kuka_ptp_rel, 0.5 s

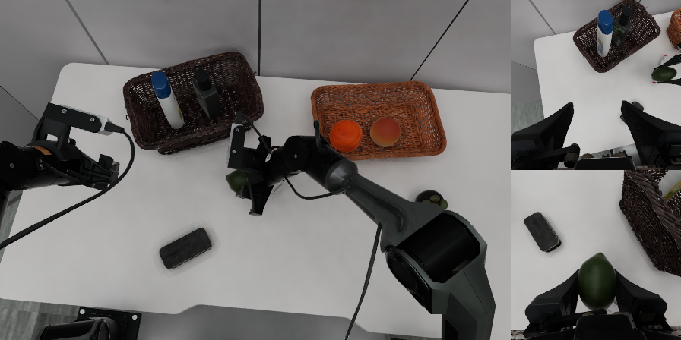R joints 39 127 -88 33 40 -71, 328 71 79, 1 50 -87, 100 -2 0, 49. L joints 12 72 -55 -12 55 26, 290 329 236, 42 -8 -90, -18 -98 0, 81. Camera 69 21 855, 35 3 -94, 9 -100 0

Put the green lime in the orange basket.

R: PTP_REL {A1 0.07, A2 -0.23, A3 0.41, A4 -0.04, A5 -0.41, A6 0.41}
R: GRIP(5.9)
L: GRIP(80.8)
